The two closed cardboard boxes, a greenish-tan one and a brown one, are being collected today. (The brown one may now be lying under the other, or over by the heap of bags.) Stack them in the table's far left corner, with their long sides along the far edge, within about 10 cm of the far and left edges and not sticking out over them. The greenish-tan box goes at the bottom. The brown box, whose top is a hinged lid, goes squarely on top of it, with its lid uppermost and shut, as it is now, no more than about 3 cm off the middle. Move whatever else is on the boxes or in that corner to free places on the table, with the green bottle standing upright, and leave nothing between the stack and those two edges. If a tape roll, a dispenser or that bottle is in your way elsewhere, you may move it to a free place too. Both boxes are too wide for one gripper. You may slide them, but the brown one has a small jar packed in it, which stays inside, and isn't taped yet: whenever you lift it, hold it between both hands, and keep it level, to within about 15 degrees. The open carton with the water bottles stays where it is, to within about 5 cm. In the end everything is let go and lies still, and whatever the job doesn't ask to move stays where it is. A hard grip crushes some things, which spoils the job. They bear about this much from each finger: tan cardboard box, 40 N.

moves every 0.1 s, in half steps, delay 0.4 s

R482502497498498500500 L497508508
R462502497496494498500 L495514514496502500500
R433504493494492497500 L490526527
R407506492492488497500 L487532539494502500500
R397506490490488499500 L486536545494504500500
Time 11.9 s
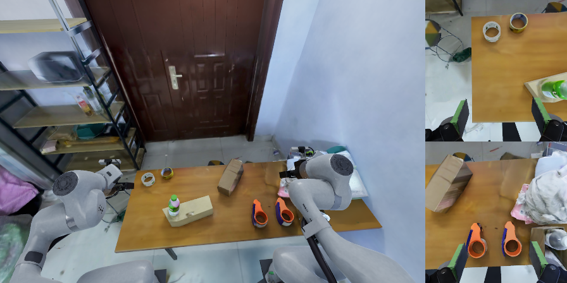C545 R595681372497588548600500507087e591636221 L391682356496588547600501507087e421635210

R391506491490488501500 L482540550492504501492
R391504491488490501500 L481540556490506501492
R391502493488490501500 L479540560490508501493
R415498495490494503500 L482526550492508501500
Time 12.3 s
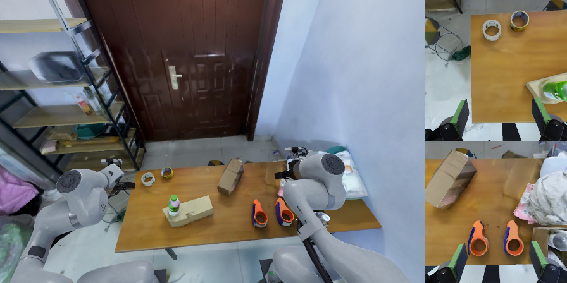C545 R586682371498589546599496512087e592636222 L391686359496590544600501508087e420631214

R415496497488492503495 L482526552492508501500
R411498495488492503495 L482528554492508501500
R397498492486490501500 L483532558492508501500
R413496495488492501500 L486524547494508500500
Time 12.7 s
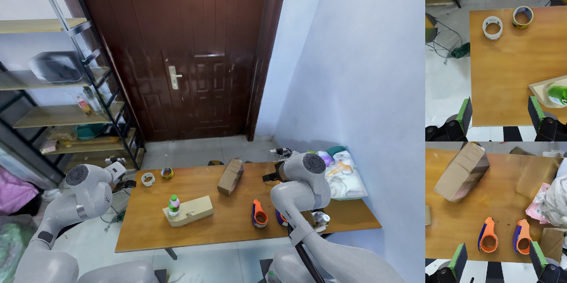C545 R572684369497590543598494519087e594634223 L388693365496592540600501507080e418623223

R409498493488492501500 L484528551494508500492
R407498494488492501500 L482530554494508502492
R395500491486492501500 L481534558492508501493
R415498493488494501500 L484526549494506500500
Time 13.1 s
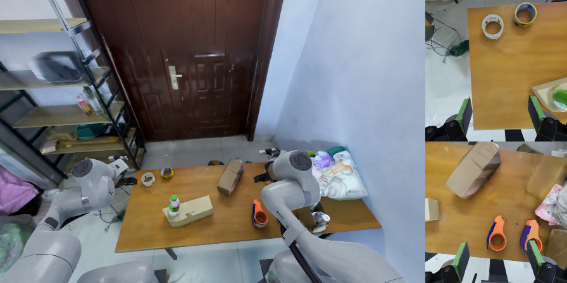C545 R561685368496592539597494524082e595631227 L386698371497593536600501506080e416617233

R411498493486494501500 L484530553492508501500
R407498494486492501500 L483532556494508500500
R395498491486490501500 L483536560492508501500
R413498491488494503500 L486528551494506500500
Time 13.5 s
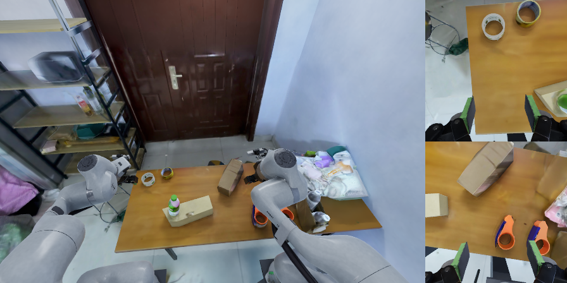C545 R548685368496593535595493530082e595626233 L384705377498595532600501504072e413613245

R409500489486494501500 L486530553494506500492
R407500490486492501500 L485532557494508500492
R395500489486490501500 L483536560494508498493
R413498491488494501500 L486528551496508498500
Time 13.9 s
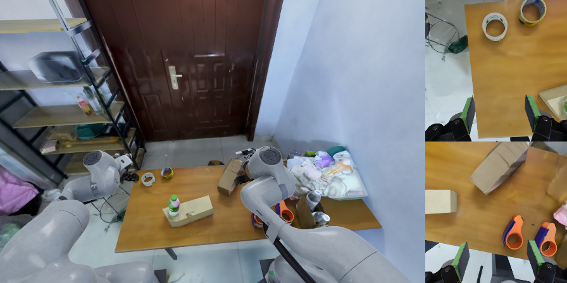C545 R538686367495595532593493535082e594622238 L382710382498596528600502502072e411611254

R409500489486494501495 L486530553496506498500
R405500490486492501495 L489532557494506497500
R395500487484492501495 L487536561494506497500
R413498489486494501500 L490528553496506496500
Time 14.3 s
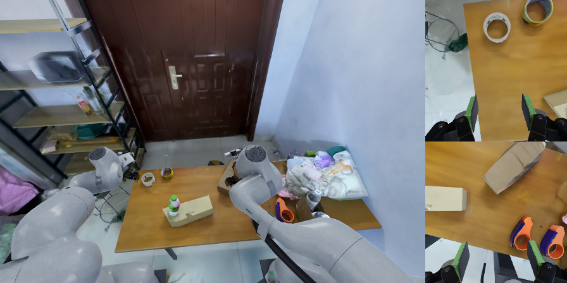C545 R526687366495596529591492540082e592619244 L380715388497597524600503501064e410609265

R409500489486494501500 L488532553494506498493
R405500490486492499500 L488534555494506498493
R395500487484492499500 L487538559494506497493
R415498489486494499500 L490528549496506496500
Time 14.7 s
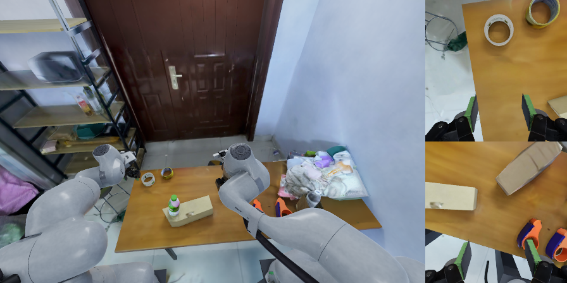C545 R515687365495597525589493545077e589615252 L378720394498598520600502499064e409610276

R413498491486494499500 L488532551494506497500
R411498493488492497500 L486534553492506497500
R401498490488492497500 L487538557492508497500
R419498493490494497500 L490528547492506497500
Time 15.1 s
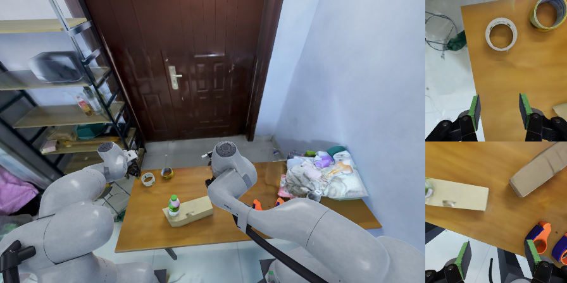C545 R502688364495598520586494550077e584612261 L376727401498599516600503498057e407612287

R417498497490494495500 L490532549492506497492
R418500501491492493500 L488532549490506497492
R406498500491490493500 L486536553490506497493
R424498500493494493500 L490528545492506497500
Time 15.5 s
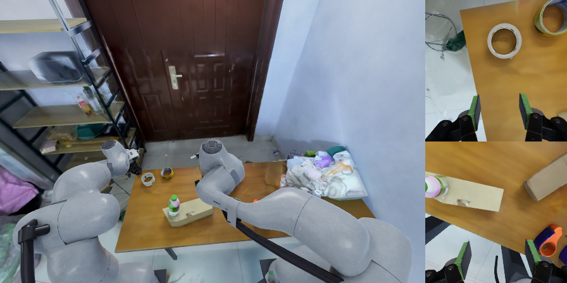C545 R490689362494599515584497555077e581611269 L374732406498599513600503496057e407614296

R418500501491494493495 L488532547492506497500
R416500501491492493495 L488534549492506495500
R404498500491490493495 L486536553490506495500
R422498500494494495500 L488528543492506497500
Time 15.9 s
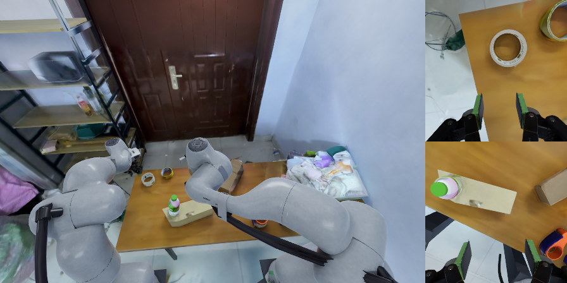C545 R478690360495599510580498560077e576610280 L372738413498600509600503495049e406619306

R416498501492494495500 L486532543492506497493
R414500503492492495500 L487536541494506497493
R406498502492492495500 L487538539494504495494
R420498503494494495500 L489530533494504495500
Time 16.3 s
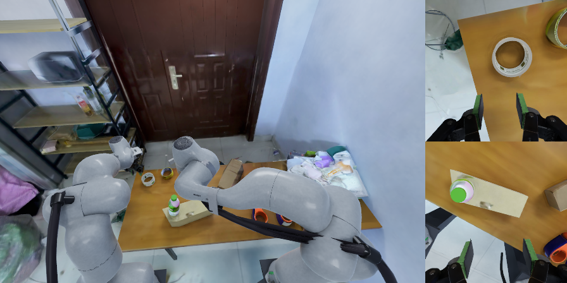C545 R468691359496600507577498564072e571612290 L371743418498600505600502493049e405623314

R428510504494496495500 L492532527496504494500
R440518505496496494500 L496528522496504494500
R448520504498498494500 L499526518498504494500
R456518502498498496500 L501522514498504494500
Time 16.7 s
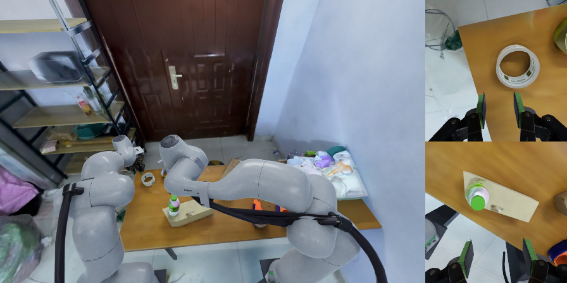C545 R457691359497600503574500568072e565615301 L369749422498600502600503492042e404628320

R464512503 L501516512500504494500
R476510504 L503512510500504494500
R486508505 L503508510502502494500
R492510505 L503506510502502494500
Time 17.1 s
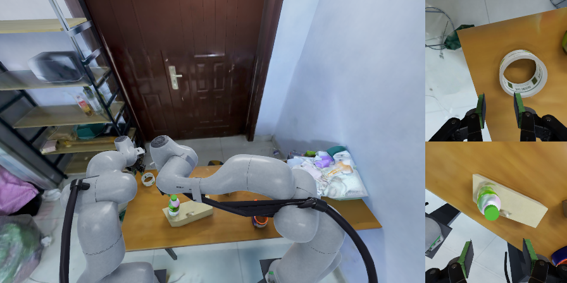C545 R449695358499600500572501570072e560619309 L368754424497600500600503491042e404632325

R494512504 L503506510502502494500
R493514507 L503508510502502494500
R493514507 L503508510502502496500
R493510507 L503504510504504496500
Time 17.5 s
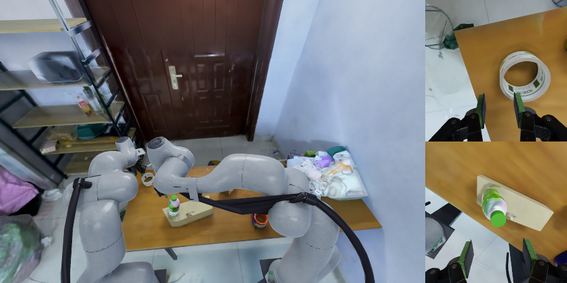C545 R447698358499600498571502570072e558621312 L368757424498600499600502491042e403634326

R493506507506502498500 L501500510504504496500
R495502506506502498500 L501498512504504496500
R494500504506502498500 L501496512504502496500
R495498506506502500500 L501496512504502496500
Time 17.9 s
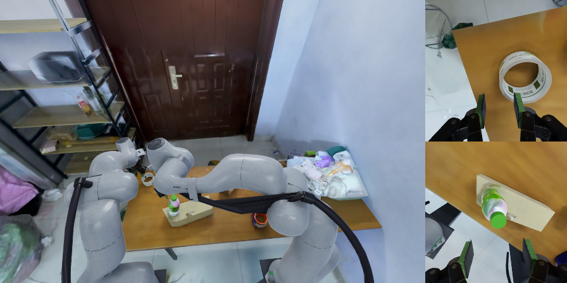C545 R447700358499600497571502570072e557622312 L368758424498600498600502491042e403634327

R495498506506502500500 L501496510
R494498504 L498498506
R496498504
R496498502
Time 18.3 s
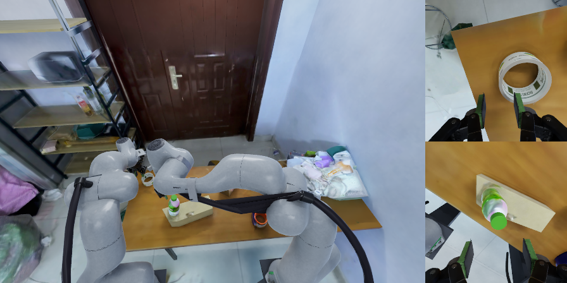C545 R447700358500600498571502571072e557622312 L368758425499600499600501491042e403635327

R498498502
hold
hold
hold
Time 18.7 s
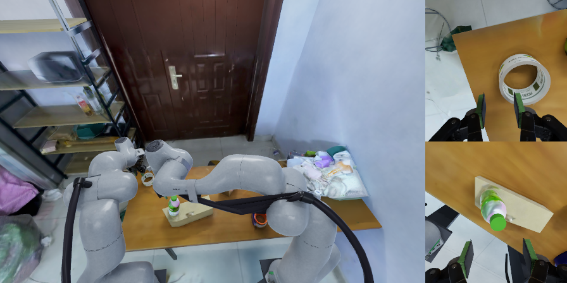C545 R446700358500600500571500570072e556622312 L368758426500600500600500490042e402635327

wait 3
R496516502 L502516502
R495532506 L502532504
R495548506 L504550504
R498556504 L502556504
R502556500 L502554504
R506548498 L500544504
R510532497 L500528504
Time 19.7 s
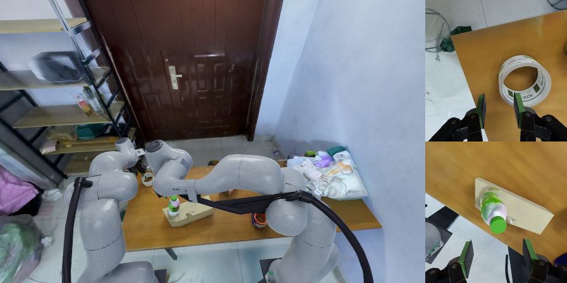C545 R445702360500600500571500570072e556623313 L368760426500600500600500490042e402636328

R510522497 L498520502
R512518497 L498516502
R510520497 L500516502
R510522497 L500518502
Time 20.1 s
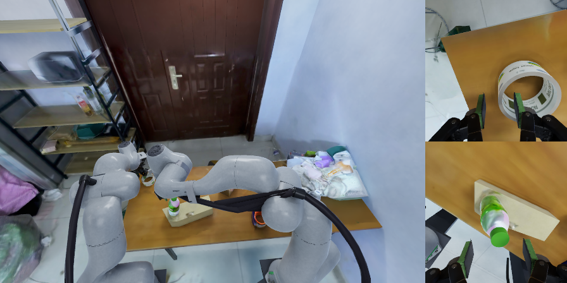C545 R444710360499600499571501570072e554624315 L368768426500600500600500490042e402639331

R510524497 L500520502
R510522497 L500518502
R512516497 L500512500
R512510497 L500506500
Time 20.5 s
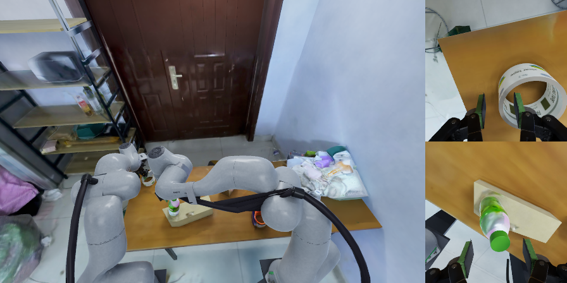C545 R444712360499600499571501570072e554625316 L368771426499600500600501490042e402641332

R512506499
R510504499
R510504499
R510502497
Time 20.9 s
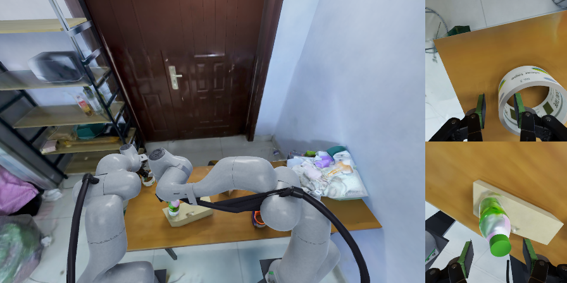C545 R444715360500600499571501570072e554625316 L368773426499600500600501491042e402642333

R510500497502502498460 L500500500500500498460
R510498499502502498460 L500500500500500500460
R508494499502500500460 L500500500500500500460
R506494500500500500460 L500500500500500500473
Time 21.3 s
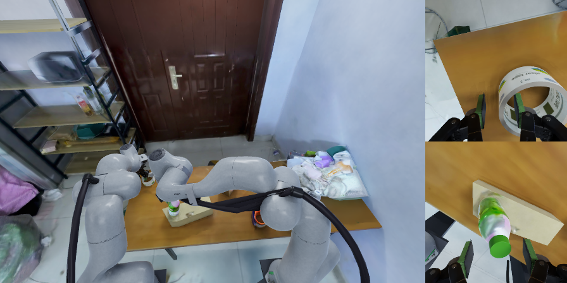C545 R444716360500600499571501570071e554625316 L368773426500600500600500490042e401642333

R506494500500500500461 L500500500500500500487
R504494500500500500468 L500500500500500500493
R502494500500500500468 L500500500500500500493
R500494500500500500468 L500500500500500500493
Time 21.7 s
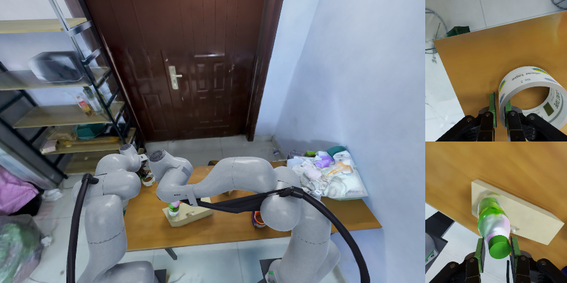C545 R445716360500600500572500570032e554625316 L368773426500600500600500490007e401642333

R500496500
hold
hold
hold
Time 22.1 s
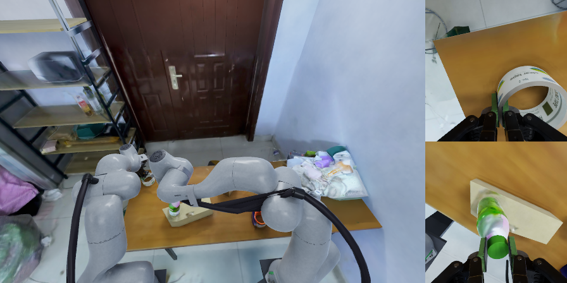C545 R446715360501600500572499570032e554624315 L368773426500600500600500490007e401642333

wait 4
R500480500 L500484498
R502462498 L500468498
R528440494 L500446478
R549424488 L500426456
R574436478 L502434424
R592456470 L503448393
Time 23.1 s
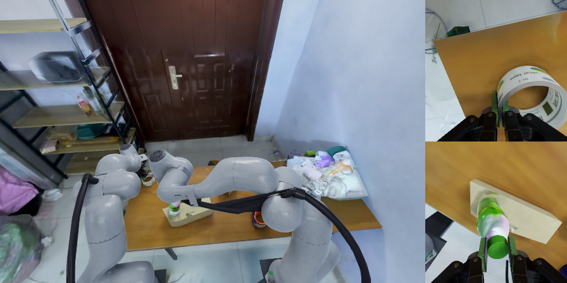C545 R446714360501600501572499570032e555623314 L368773427500600500600500490007e401641332

R605478465 L504464375
R586494469 L503476393
R582498471 L501482396
R580498471498496504490 L502484398
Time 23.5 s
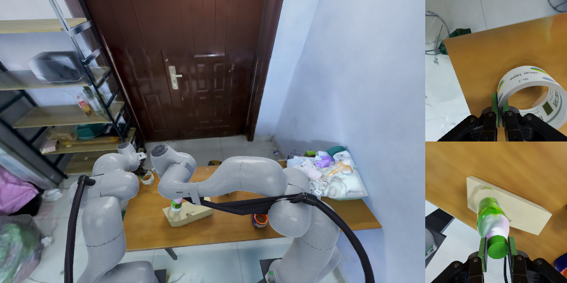C545 R455704359501600501573499569032e561618307 L368766422501600501600499491007e402636328

R586496471497496506490 L501486390
R570494478498496506490 L500486406
R577490480500498506490 L500482402
R579490479500498506490 L500480400
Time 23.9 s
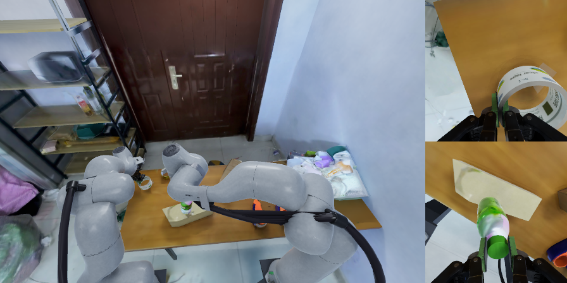C545 R467704356503600500573498569032e567614298 L368765411501600500600499491007e402630322

R586490475500496506490 L499482392
R569490480500496506490 L500482406
R573488480501496508490 L500482402
R574488478501496508490 L500480400
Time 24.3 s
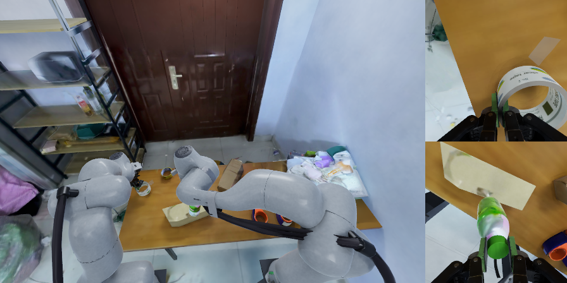C545 R478703353503600500573498569032e573611287 L368765400502600500600498492007e402625316

R582488477501496508490 L499482392500504504493
R567490480501496508490 L500482408
R568496476501496508490 L500480404
R570502472499496508490 L502480400
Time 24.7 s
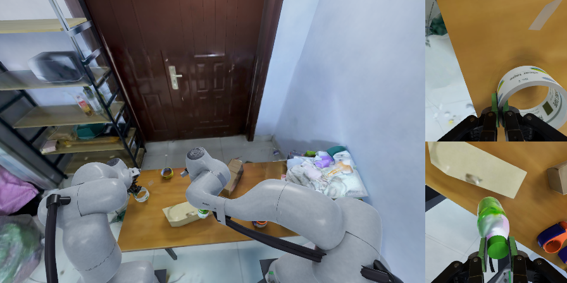C545 R491703351503600500572498569032e578610276 L368765389502600500600498492007e403621310

R578508470498496506490 L501482392
R560506475498496506490 L503482409
R558516473499496508490 L502480405
R556526471499494508490 L504480403
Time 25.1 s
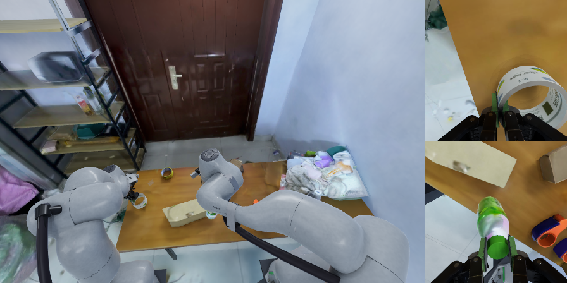C545 R503703349503600501573497569032e583611265 L368765378502600500600498492007e403618303

R562538471499494508490 L503482395
R546532476499494510490 L505482411
R542540478501494510490 L505486413
R540546479501494510490 L505488415
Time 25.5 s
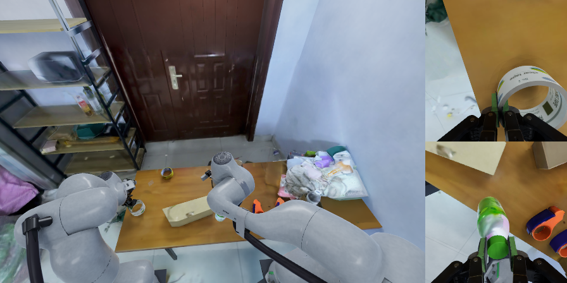C545 R514706347504600500573497568032e587613258 L367765366501600499600499492007e403615296

R544554478501494510490 L505494411
R532544479501494510490 L506492425
R527542482501494510490 L507502441
R517538485501494510490 L509506459
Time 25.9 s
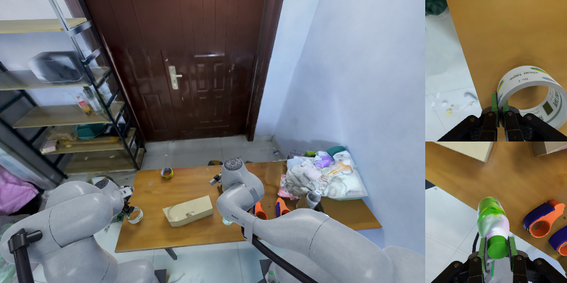C545 R525715345504600500573497568032e590615252 L367765354501600499600499492007e403612289

R511536487501494510490 L508512469
R509532487501496510490 L506514473
R503526488501496508490 L504514476
R495512490501494508490 L502512480
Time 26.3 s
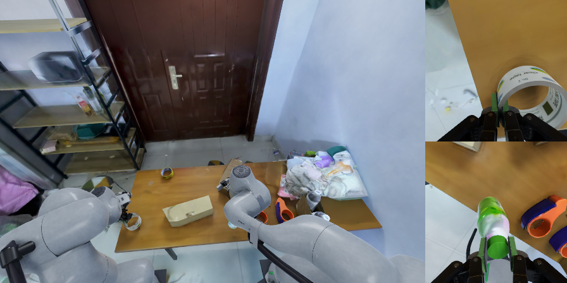C545 R532722343504600500573497568032e592616250 L367767347501600499600499492007e403612286

R489506493501494510490 L503516484
R486504495501494510490 L501518488
R484506495501494510490 L501520488
R483510493499494508490 L503522490
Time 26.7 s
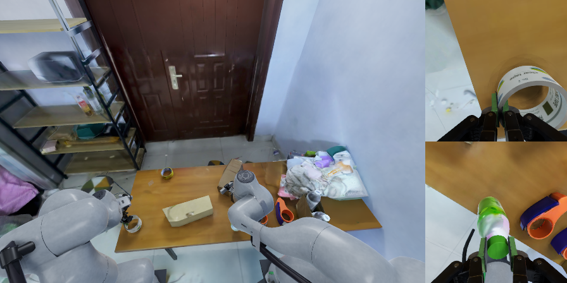C545 R535728342504600500573497568032e592616249 L368768345500600500600500491007e403612286

R481512494499494508490 L505522490
R481512494499494508490 L505522492
R480508496499494508490 L507516493
R478504496499494508490 L508510495500500500535
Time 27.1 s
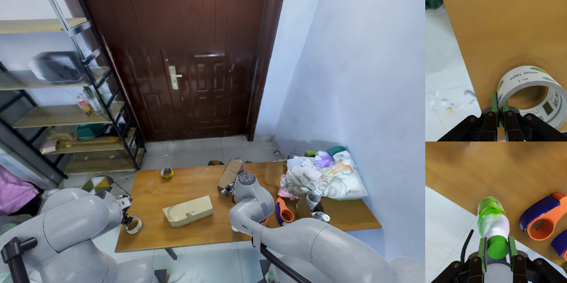C545 R536730342504600500573497568032e592616249 L367770344500600500600500490007e402612288

R476500496499494508490 L508506497500500500535
R474498496499494508490 L508502499500500500535
R474498496497494508490 L508500499500502500524
R476498496497494508490 L508500499500502500512
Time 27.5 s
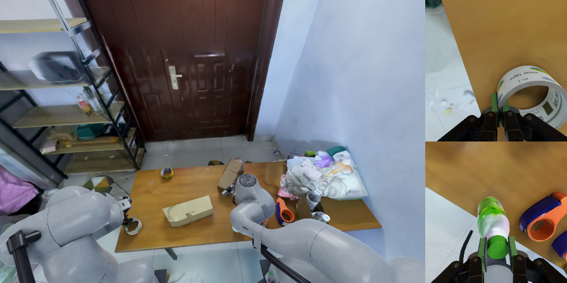C545 R537732342504600501573497568032e592616249 L367773344500600500600500491007e402613291

R480498498498496506490 L508500499
R486498499 L508502497
R490500501 L506500498
R494500500 L504500496
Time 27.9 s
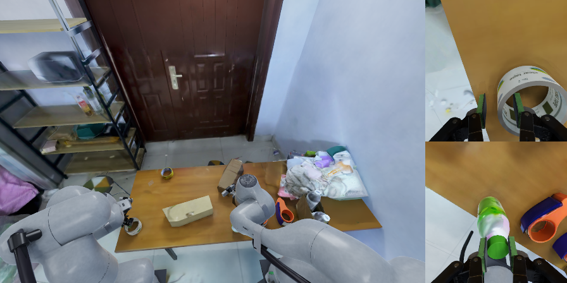C545 R536732341502600501572498569032e593616249 L367773344500600500600500490042e401613291

L502500496
L502500496
hold
hold
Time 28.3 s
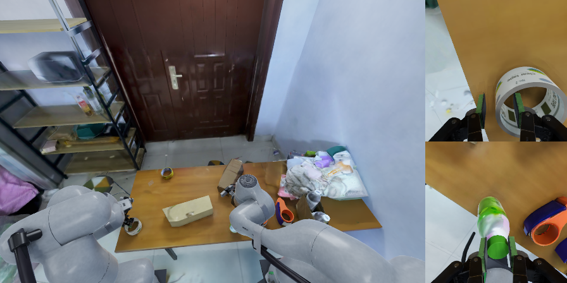C545 R534732341500600501572499570032e593616249 L368773344500600500599500490042e402613291

hold
hold
hold
hold
